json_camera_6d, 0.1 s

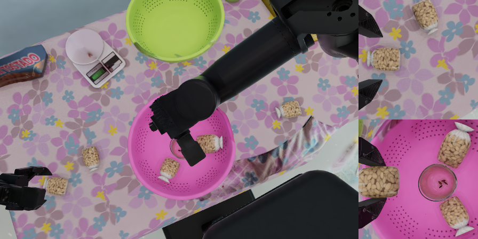R -42 -5 812, -11 -1 99, -84 54 -9, 57. L -425 214 835, 18 20 96, -14 97 -17, 75. Camera 951, 0 -18 -98
{"right": {"position": [-0.042, -0.005, 0.812], "rotation": [0.535, 0.842, 0.066, -0.838, 0.539, -0.090], "gripper": 0.057}, "left": {"position": [-0.425, 0.214, 0.835], "rotation": [0.974, 0.106, -0.200, -0.141, 0.974, -0.175], "gripper": 0.075}}

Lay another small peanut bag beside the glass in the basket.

{"right": {"position": [-0.040, -0.001, 0.827], "rotation": [0.529, 0.846, 0.058, -0.841, 0.532, -0.093], "gripper": 0.044}, "left": {"position": [-0.424, 0.219, 0.843], "rotation": [0.974, 0.107, -0.201, -0.145, 0.973, -0.181], "gripper": 0.075}}
